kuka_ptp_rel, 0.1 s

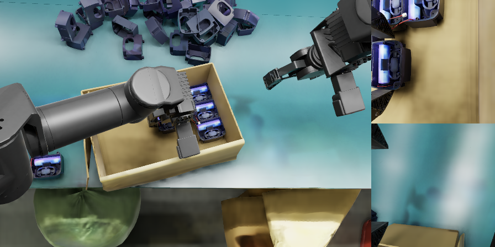R joints -92 -48 88 -69 69 -77 23, 531 -304 192, 20 5 -98, -28 96 0, 107. L joints -69 7 -94 -63 -37 -9 -69, 498 -34 27, 20 3 -98, -28 96 -2, 83. Camera 144 -7 850, 38 -8 -92, -1 -100 8

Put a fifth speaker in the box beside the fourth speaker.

R: GRIP(108.0)
L: PTP_REL {A1 0.56, A2 2.78, A3 0.69, A4 -3.24, A5 -0.57, A6 0.29, A7 2.77}
L: GRIP(90.1)
